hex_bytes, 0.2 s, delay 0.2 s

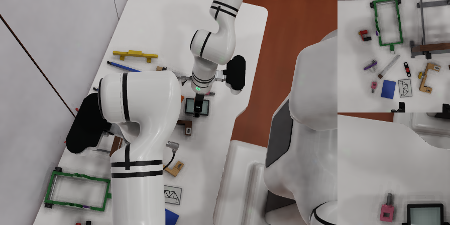R 88 929 395, 0 100 0, -12 0 -99, 53. L -39 667 155, 0 100 0, 30 0 95, 62. Camera 949, 0 93 37, 100 0 0

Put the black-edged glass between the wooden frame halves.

78C95877E7FD7FE869CD5800800800800800800000
